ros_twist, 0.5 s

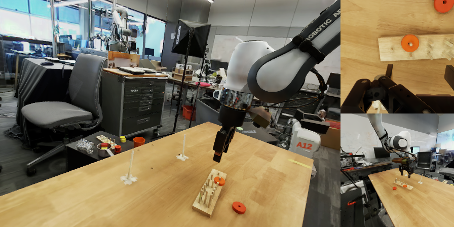R 565 94 111, 2 1 -100, -21 98 1, 73. Camera 357 602 393, 63 -72 -30, -72 -68 13

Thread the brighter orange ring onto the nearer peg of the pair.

twist: {linear: {x: 0.001, y: 0.001, z: -0.003}, angular: {x: 0.00, y: 0.00, z: 0.00}}
gripper: {position: 0.084}
